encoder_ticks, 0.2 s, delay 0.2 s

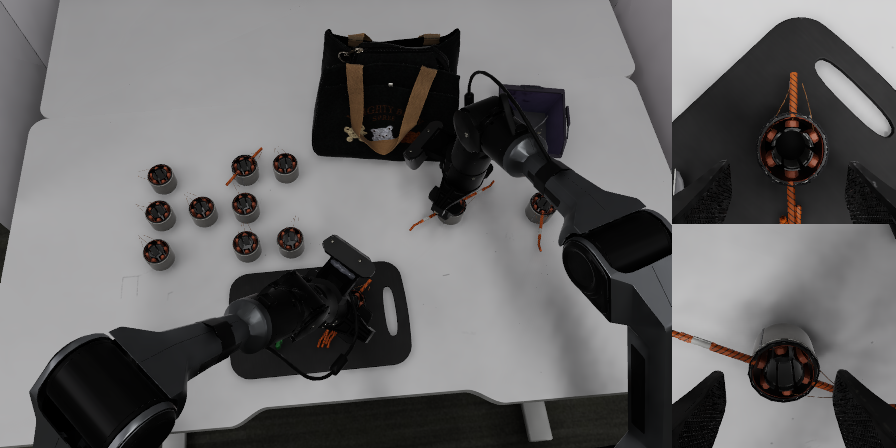R joints 15 130 -103 -2 65 -28, 437 -161 63, 2 1 -100, 73 -69 1, 62. L joints -48 101 -51 10 19 -12, 266 38 64, 28 -27 -92, -69 -73 1, 63. Camera -3 56 897, 44 -2 -90, -7 -100 -1
2221,3524,877,2025,2789,1729,62,1507,3199,1463,2158,2267,1915,63

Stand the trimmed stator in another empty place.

2215,3541,867,2030,2791,1704,63,1499,3211,1434,2156,2296,1917,63
